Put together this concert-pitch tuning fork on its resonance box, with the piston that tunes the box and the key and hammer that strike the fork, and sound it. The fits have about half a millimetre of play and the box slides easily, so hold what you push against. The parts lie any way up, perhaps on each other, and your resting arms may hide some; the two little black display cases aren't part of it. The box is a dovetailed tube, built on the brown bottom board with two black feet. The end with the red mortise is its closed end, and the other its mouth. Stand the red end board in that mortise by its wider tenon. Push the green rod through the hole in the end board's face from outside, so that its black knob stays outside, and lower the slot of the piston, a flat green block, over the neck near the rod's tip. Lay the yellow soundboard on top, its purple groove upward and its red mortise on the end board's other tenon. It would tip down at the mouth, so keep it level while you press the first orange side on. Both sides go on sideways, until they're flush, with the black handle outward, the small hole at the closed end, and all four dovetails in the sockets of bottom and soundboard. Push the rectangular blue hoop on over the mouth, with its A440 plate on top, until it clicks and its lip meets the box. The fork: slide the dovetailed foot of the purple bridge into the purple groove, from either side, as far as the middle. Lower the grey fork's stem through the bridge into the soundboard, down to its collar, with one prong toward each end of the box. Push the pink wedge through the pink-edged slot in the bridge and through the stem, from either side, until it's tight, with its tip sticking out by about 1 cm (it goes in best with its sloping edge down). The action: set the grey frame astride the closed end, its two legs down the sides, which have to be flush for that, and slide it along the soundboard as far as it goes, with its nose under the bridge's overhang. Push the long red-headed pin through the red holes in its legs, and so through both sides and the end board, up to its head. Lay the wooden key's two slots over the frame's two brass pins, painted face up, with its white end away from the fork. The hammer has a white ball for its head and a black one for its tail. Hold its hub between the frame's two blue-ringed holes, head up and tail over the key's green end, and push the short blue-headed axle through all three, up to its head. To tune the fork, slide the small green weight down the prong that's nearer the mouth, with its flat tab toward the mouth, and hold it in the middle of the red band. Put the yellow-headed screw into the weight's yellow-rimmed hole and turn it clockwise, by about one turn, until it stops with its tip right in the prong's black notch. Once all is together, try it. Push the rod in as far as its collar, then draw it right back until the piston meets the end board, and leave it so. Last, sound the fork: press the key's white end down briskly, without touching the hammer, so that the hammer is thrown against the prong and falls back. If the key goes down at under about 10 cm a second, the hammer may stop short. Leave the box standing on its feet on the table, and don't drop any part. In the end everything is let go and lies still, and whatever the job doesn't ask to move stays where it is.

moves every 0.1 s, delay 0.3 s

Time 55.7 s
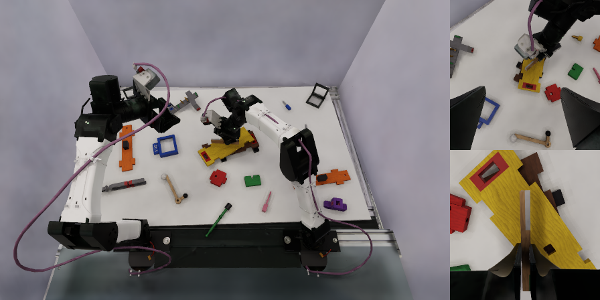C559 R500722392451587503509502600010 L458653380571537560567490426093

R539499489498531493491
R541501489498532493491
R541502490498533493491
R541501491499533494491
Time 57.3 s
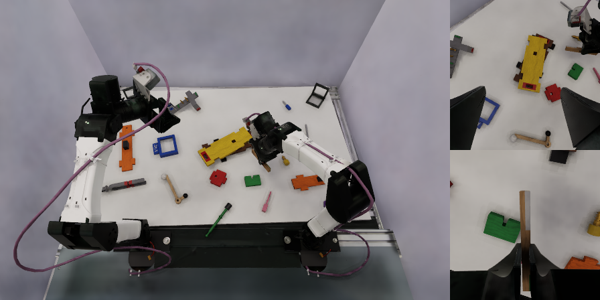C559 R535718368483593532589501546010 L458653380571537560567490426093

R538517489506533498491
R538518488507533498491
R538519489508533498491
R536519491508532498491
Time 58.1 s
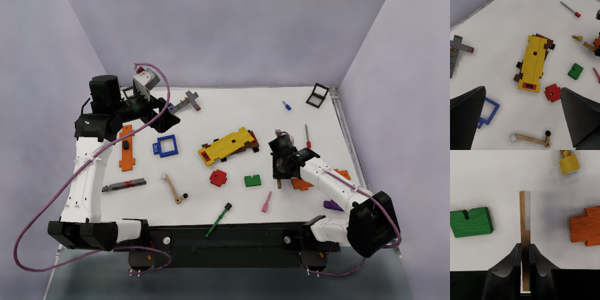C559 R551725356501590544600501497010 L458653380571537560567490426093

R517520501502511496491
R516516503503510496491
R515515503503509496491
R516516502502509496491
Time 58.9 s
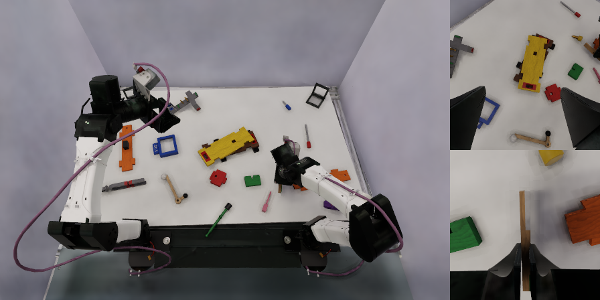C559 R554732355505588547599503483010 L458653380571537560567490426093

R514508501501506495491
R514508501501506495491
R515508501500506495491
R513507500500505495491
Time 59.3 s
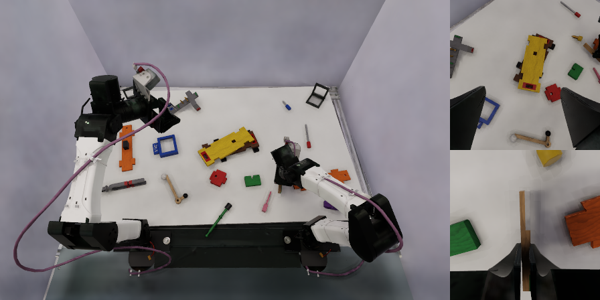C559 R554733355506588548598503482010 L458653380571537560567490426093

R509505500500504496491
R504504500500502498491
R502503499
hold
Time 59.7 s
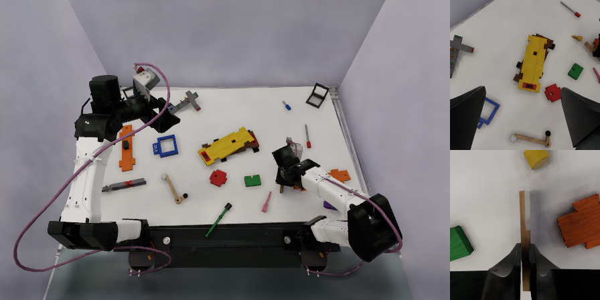C559 R557734356510587548598500478010 L458653380571537560567490426093

hold
hold
hold
R499503500
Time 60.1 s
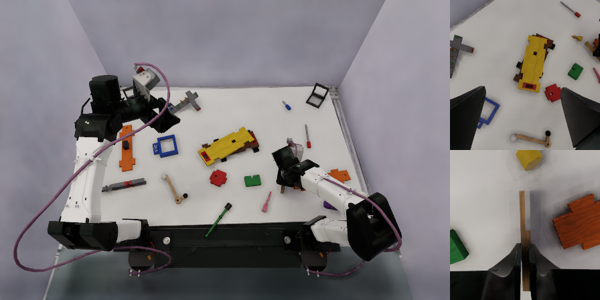C559 R558735356513587548597499477010 L458653380571537560567490426093

R499506500501500500491
R500509500
R500507500
R499505501
R498503503
R498504502
R499505501
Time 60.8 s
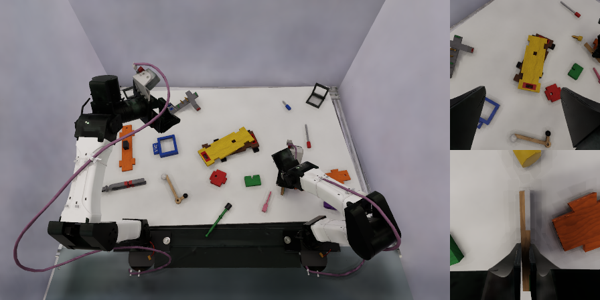C559 R558737355513587548597499476010 L458653380571537560567490426093

R499504501
R499502501
hold
hold
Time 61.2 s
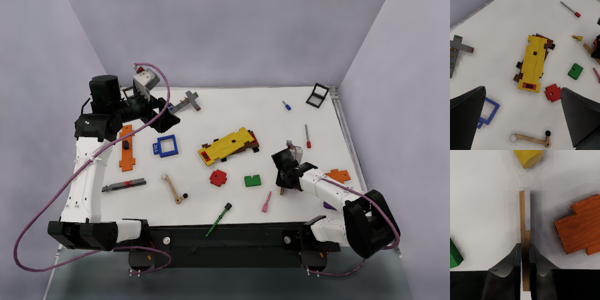C559 R558738355513587548597499476010 L458653380571537560567490426093

hold
hold
R499500499500500500516
R499500499500500500516
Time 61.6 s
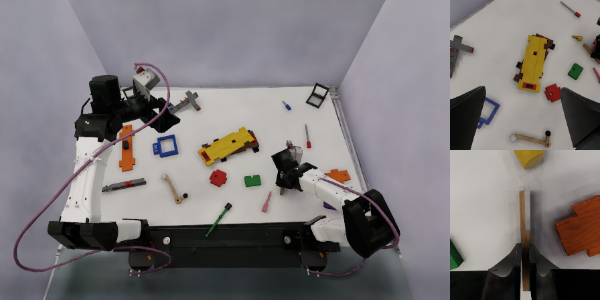C559 R558739356512586549597499476010 L458653380571537560567490426093

R500500499500500500515
hold
hold
hold
hold
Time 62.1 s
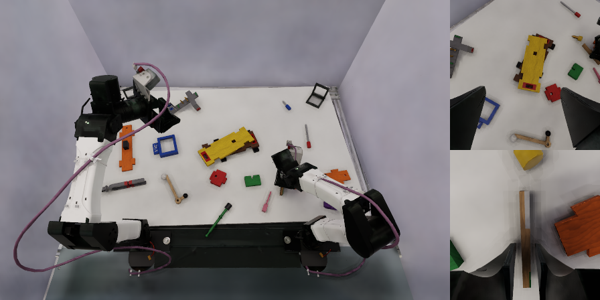C559 R558739356513586549597499476025 L458653380571537560567490426093

R499490497
R498480493
R498470489
R496462488
R489463496502500504500
R484468501503501507500
R476477511505502513500
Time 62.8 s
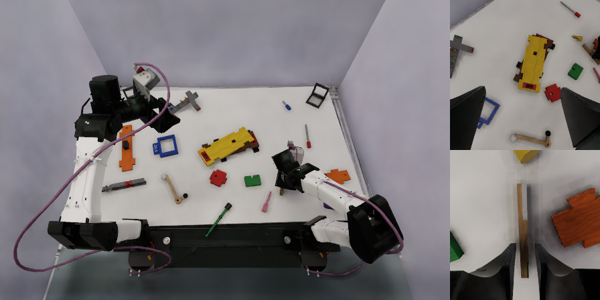C559 R558735354512586549597500476025 L458653380571537560567490426093

R467480519507502519500
R469484518507501517500
R462480525509499522500
R457476529511499524500
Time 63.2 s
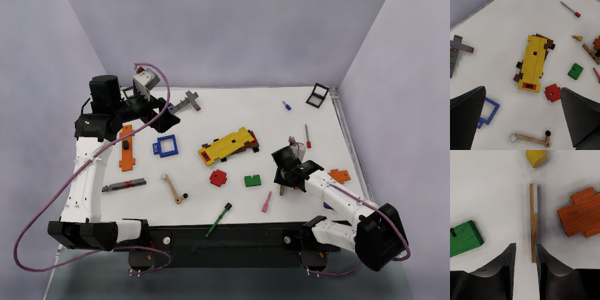C559 R555728355509585553596506474025 L458653380571537560567490426093

R462478525509498521500
R459474527511497523500
R458470529512497525500
R463473525510497521500
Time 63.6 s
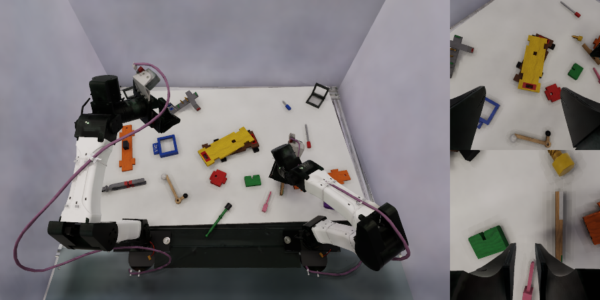C559 R548725360498581558594522473025 L458653380571537560567490426093

R462469525511496523500
R461466526511496524500
R466469522510496521500
R465464523511495523500
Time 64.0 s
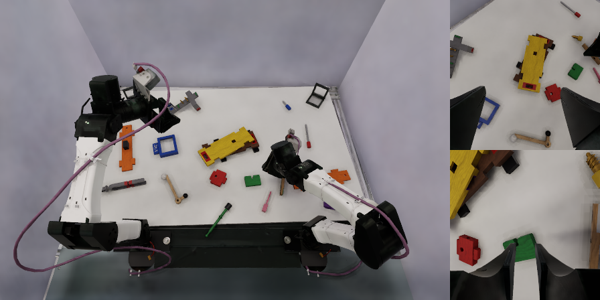C559 R539721366484574566588540476025 L458653380571537560567490426093

R464460524512494525500
R470464520511495521500
R468460520512493522500
R467456518513492523500
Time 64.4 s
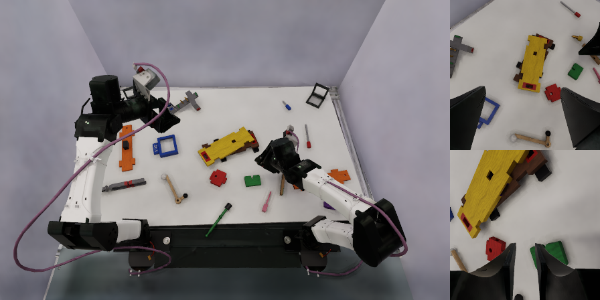C559 R533716370473566570581555481025 L458653380571537560567490426093

R472462515511493520500
R475461513511492519500 L507510509497501502500
R477461510511492518500 L513520518494502505500
R476459510511491519500 L519530526492502507500
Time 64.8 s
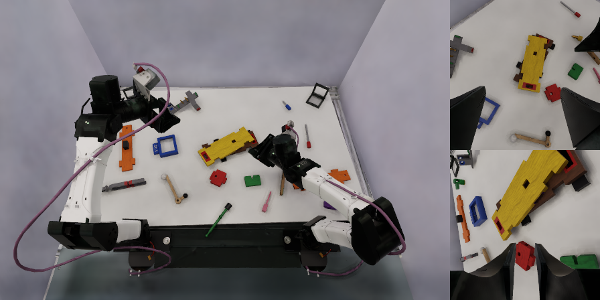C559 R526708375461553575571569488025 L458653380571537560567490426093

R480466507509492515500 L513522522495501506500
R481465505510492515500 L512517519498500507500
R482463504511491516500 L513512518500501508500
R480458504512490517500 L519517522499502509500
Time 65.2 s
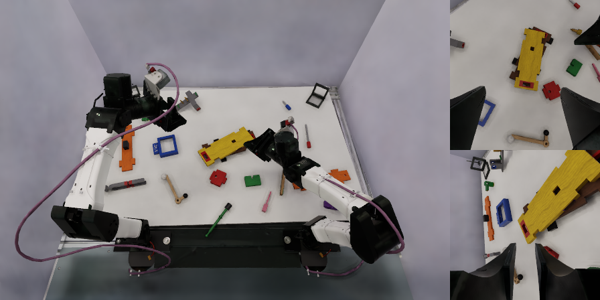C559 R521701378451541577561579496025 L463661385572545554565486425093

R484466503510491514500 L516514519499502507500
R484466500510490514500 L514519517498501508500
R485463499511490514500 L514518516500501509500
R485459497513489516500 L519520518500502510500
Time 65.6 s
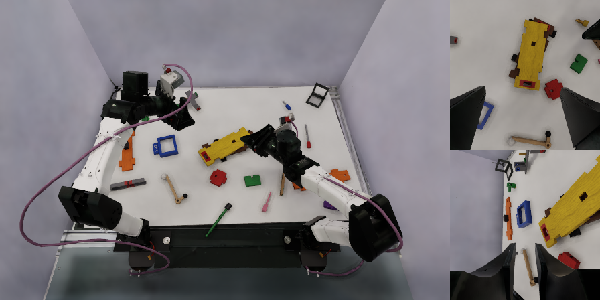C559 R517693380443528577550586505025 L469671390569554548564485424093

R487466497511490512500 L516515514500502508500
R488466495511490512500 L516518514500502508500
R489464493512489512500 L516518513500502509500
R489460491513488514500 L520521515500503510500
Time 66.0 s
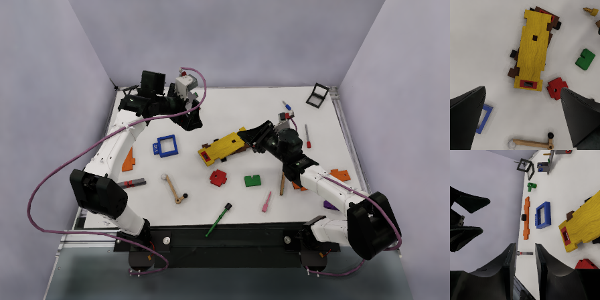C559 R514686381437516576539591514025 L476680393566562543563486424093

R491467492511489511500 L517516512501503508500
R491467490512488511500 L517521509500504509500
R492466487513488511500 L516521508501503509500
R492463485514487512500 L520525509500504511500
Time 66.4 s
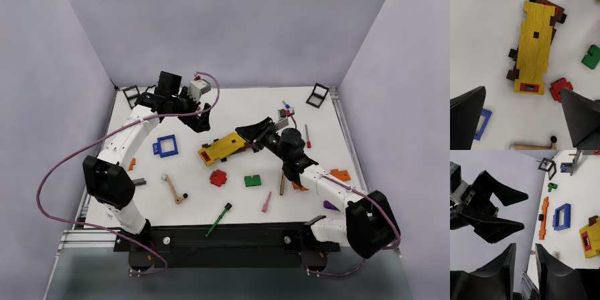C559 R511678380432503573529593523025 L482689396562569538562488422093

R494469486512489510500 L517519508501503509500
R495468485513488509500 L518520507501504509500
R496469482514487509500 L516521505501504509500
R496468480514486509500 L518523506502504510500
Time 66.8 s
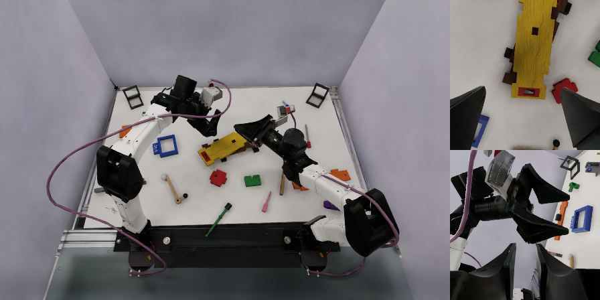C559 R510672378427493568520593531025 L486697396557575534560490421093

R497473482513488508500 L515519506501503509500
R498480485510491505500 L514517504502504508500
R499487489508493503500 L511511505503503506500
R499492492506495501500 L509508505503503506500
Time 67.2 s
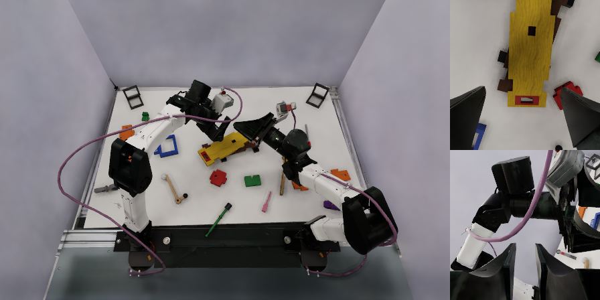C559 R508665376423481561509591540025 L492707396551581529557493418093

R499494494505496500500 L509507506503503505500
R499496495504496500500 L508506507503502504500
R499497495504496500500 L507504504503502504500
R500497496503497500500 L506501505503502503500
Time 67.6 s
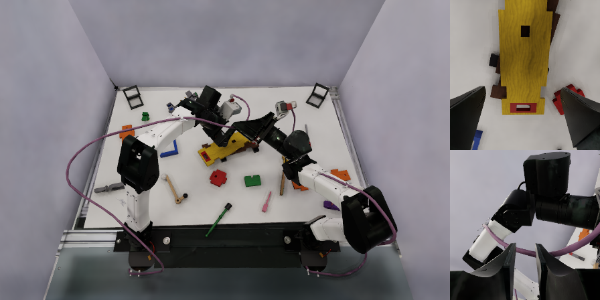C559 R508662374422475557504590544025 L496714395547584526555495417093

R500497497502498500500 L506500505503502503500
R500498498 L506501506503502502500
R500498499 L506501505502502503500
L505499505502502502500
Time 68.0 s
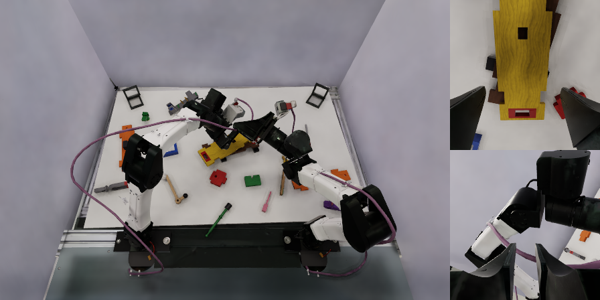C559 R508662373420474555503588547025 L498717395544586525554497416093

L504496506503502501500
L502494505503501501500
L501493505503501501500
L501493504
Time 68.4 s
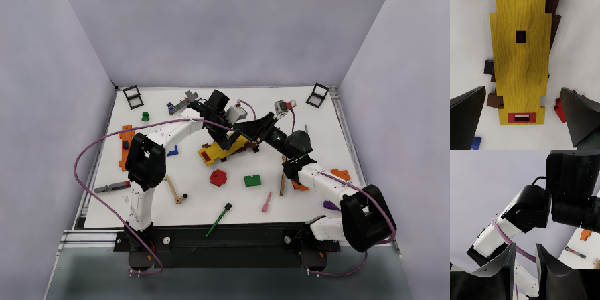C559 R508661372420474553503588547025 L499719395542587524553498415093

L502493504
L502494504
L501496502
hold
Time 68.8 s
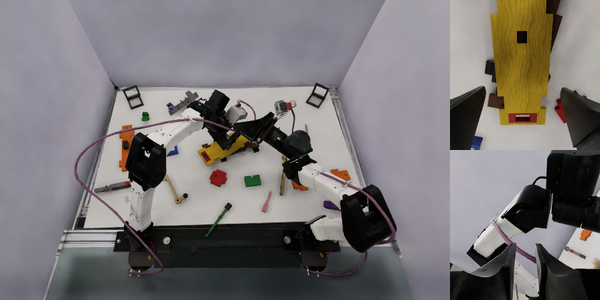C559 R508661372420474553503588547025 L499719395542587525553499415093

L499502499
L499502499
hold
hold
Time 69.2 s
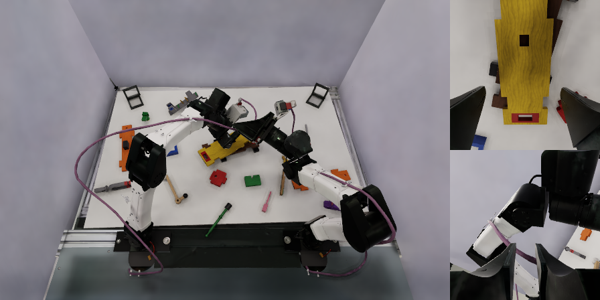C559 R508661372420474553503588547025 L500717396542587527552501415093

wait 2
L502507501
L504513502
L506518503
L508521504
L508521504
L506520503500500498500
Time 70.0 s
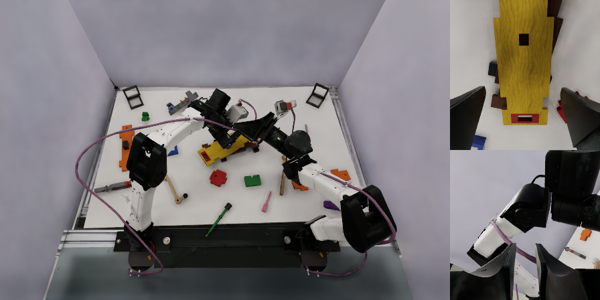C559 R508661372420474554503588547025 L500719396542587526552501415093

L504519502
L503514502
L504513501
L504513501
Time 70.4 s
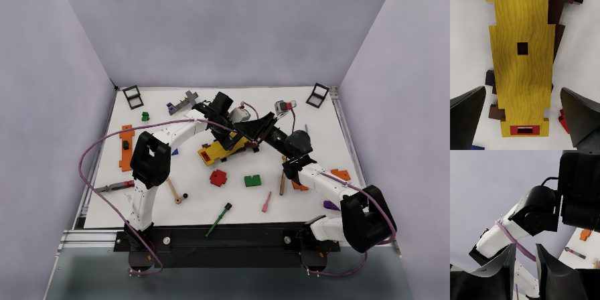C559 R508661373420474554503588547025 L502723397542587526551501414093

L504514500
L504516500
L503515499
L502512498
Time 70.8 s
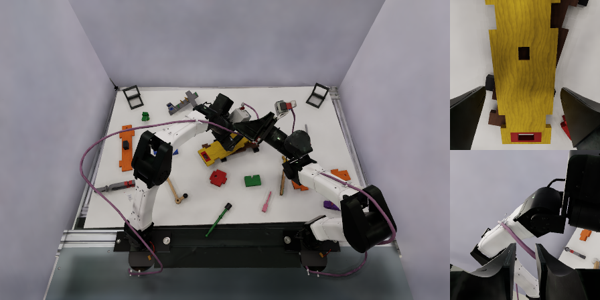C559 R508661373420474554503588547025 L503726398542587526551501414093

L501509497
L501506497
L501506497
L501505498
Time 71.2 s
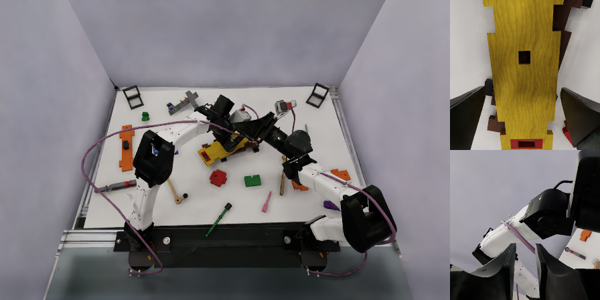C559 R508661373420474554503588547025 L503728399542587526551501414093

L501505497
L502501498
L502500499
L502499499
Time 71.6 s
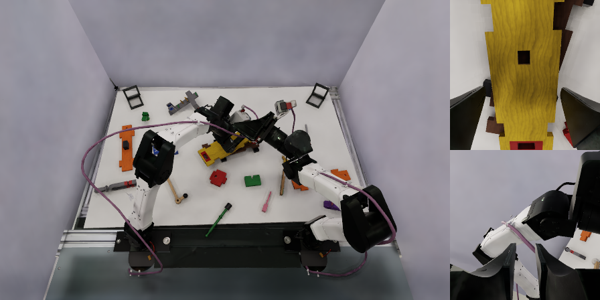C559 R508661373420474554503588547025 L503729398542587526551501414093

L502498499
hold
hold
hold
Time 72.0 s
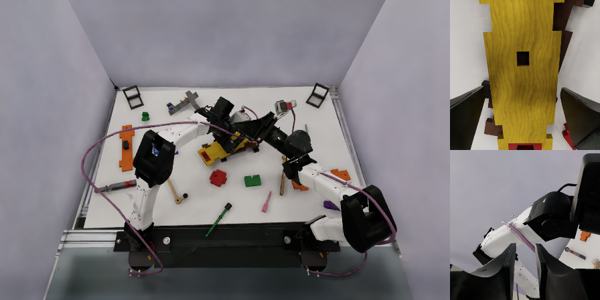C559 R508661373420474554503588547025 L503730398543587526552500414093

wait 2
L500501501
L501503501
L502506502
L502508502
L503510503
L503512503
L502512502
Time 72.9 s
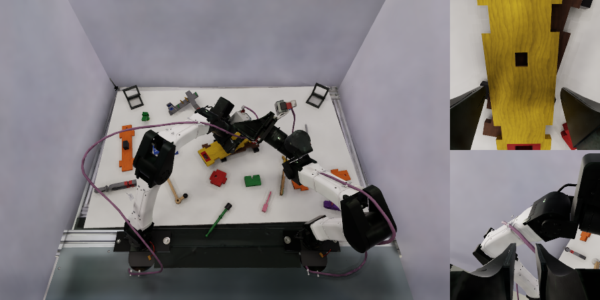C559 R508661373420474554503588547025 L504730398543586526551500414093

L501510502
L500507501
L500506501
L500505501
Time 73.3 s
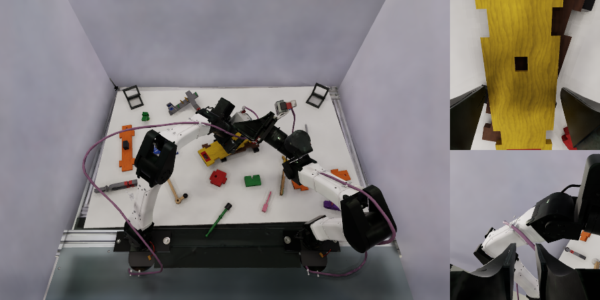C559 R508661373420474554503588547025 L504731398543586526551500414093

L500506501
L500505501
L499505500
L499503500
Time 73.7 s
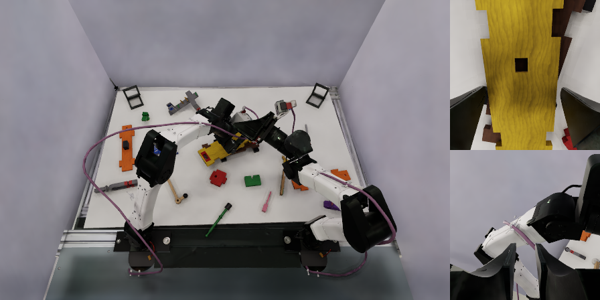C559 R508661373420474554503588547025 L505732399544586526551500414093

hold
hold
hold
L500499500500500501460
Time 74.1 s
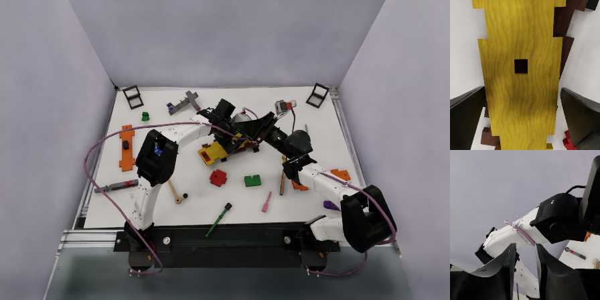C559 R508661373420474554503588547025 L504733398543587525551499414093

L500499500500499501460
L499499500500499501460
L499499500500500501460
L499499500500500501460
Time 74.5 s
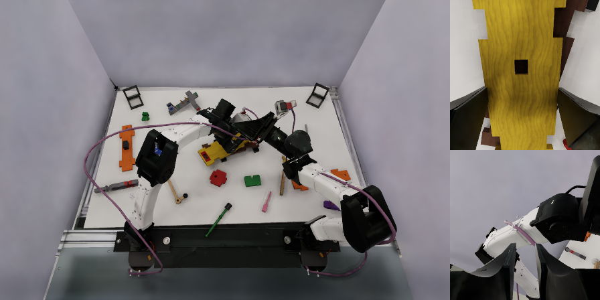C559 R508661373420474554503588547025 L505733399543587525551500414084

L499490500
L499481500
L499473500
L500465501
L501469504
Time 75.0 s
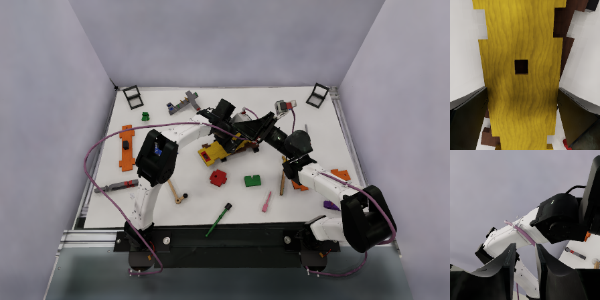C559 R508661373420474554503588547025 L504733398543587525551499414084

L501475504503499499490
L500483503
L500485503
L501484504503500498490
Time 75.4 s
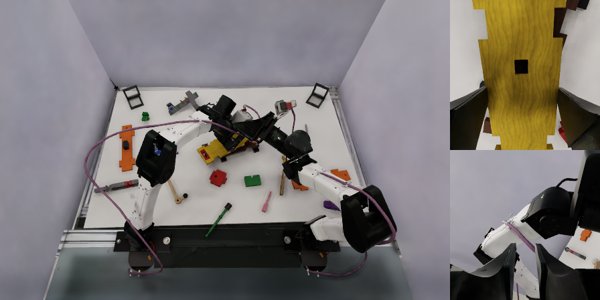C559 R508661373420474554503588547025 L504729398542588523551499414084

L501484505503500498490
L502484505503500498490
L502484505504500498490
L503486504504500498490
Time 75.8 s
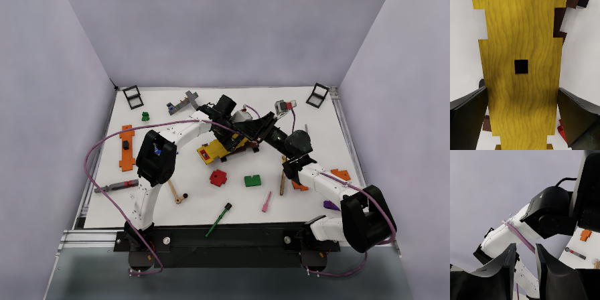C559 R508661373420474554503588547025 L504729397541588523552498414084

L501489503503500499490
L501490502
L501491502
L501494502
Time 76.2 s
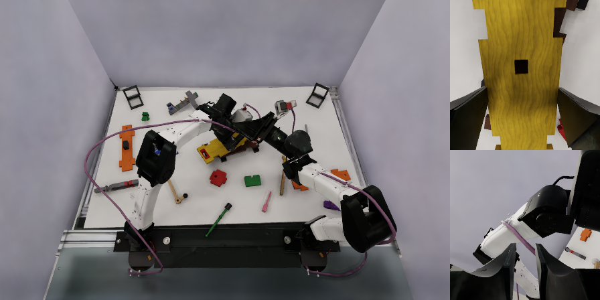C559 R508661373420474554503588547025 L504727398541588524552499415084

L501497501
hold
hold
hold
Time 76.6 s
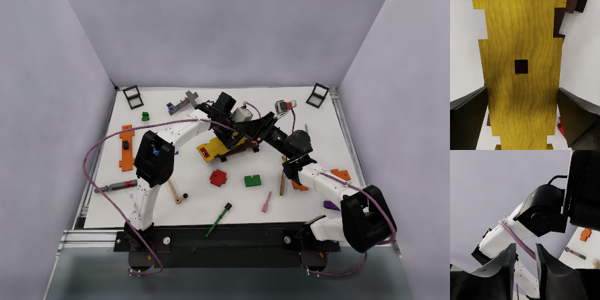C559 R508661373420474554503588547025 L504725398542587526552500415084

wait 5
R500500500500500500540 L502495503499496493490
R500500500500500500540 L503488506498492487490
R500500500500500500540 L504481509497489481490
R500500500500500500532 L504476508496488477490
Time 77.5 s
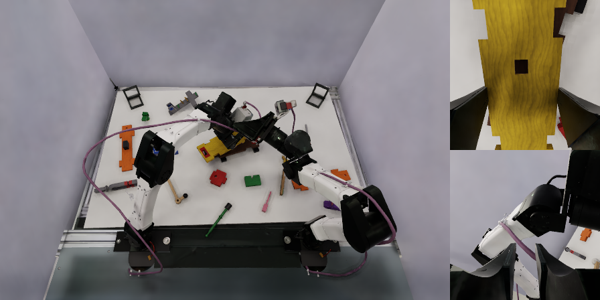C559 R508661373420474554503588547030 L504724398542587526552500415084

R500500500500500500527 L500474509494487475490
R500500500500500500514 L500474509493487474490
L501474508492488473490
L502473506492489472490
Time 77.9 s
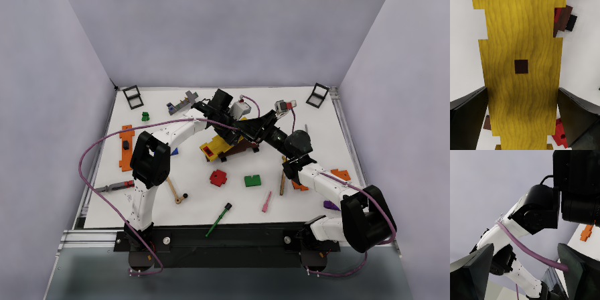C559 R508661373420474554503588547093 L506717401553579530559491420084

L501469504492491471490
L499466503493492471490
L497461502493493470490
L496458501493495470490
